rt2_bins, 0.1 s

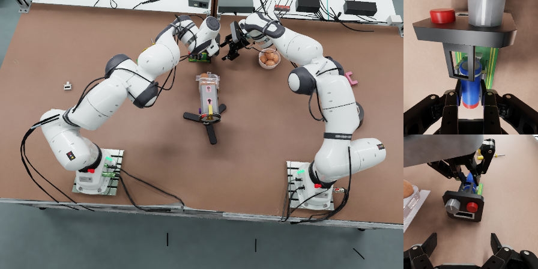R 679 -56 41, -12 74 -67, 99 16 0, 88. L 665 91 43, 25 25 -93, -97 1 -26, 30. Camera -302 10 1276, 36 1 -93, 6 -100 1

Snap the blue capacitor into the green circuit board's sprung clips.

0 128 128 128 128 128 128 0 128 128 130 127 128 126 254
